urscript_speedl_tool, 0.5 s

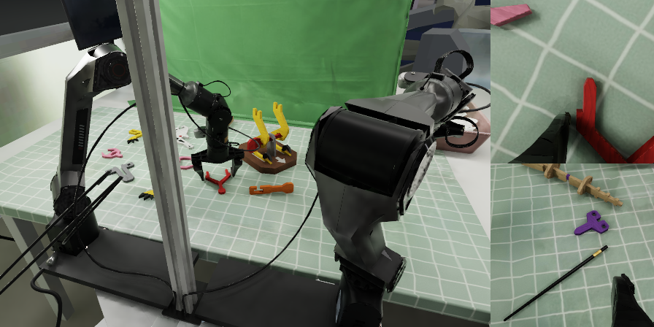R 351 304 592, 29 66 69, 92 -1 -38, 23. L -80 512 758, -7 96 26, 98 1 22, 83. Camera 531, 0 54 84, 100 0 0

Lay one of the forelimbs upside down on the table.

speedl(in_tool([0.000, 0.000, 0.000, 0.00, 0.00, 0.00]), a=5) # right
rq_move(196) # right
speedl(in_tool([0.024, -0.105, -0.042, 0.05, -0.17, -0.09]), a=5) # left
rq_move(128) # left
